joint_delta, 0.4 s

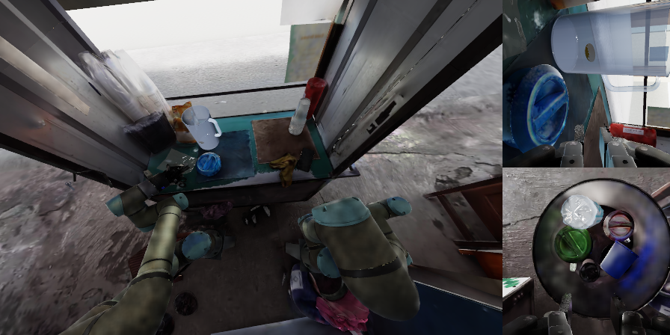R joints 21 -99 144 -136 -90 193, 238 -542 736, 0 0 -100, -99 -16 0, 40. L joints 121 -110 144 -176 -144 124, 354 420 1016, 81 -46 -37, 32 -18 93, 17. Camera 63 11 1654, 44 9 -89, 10 -99 -5

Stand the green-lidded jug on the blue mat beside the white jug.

R487703563240502529501 L500500500500500500501
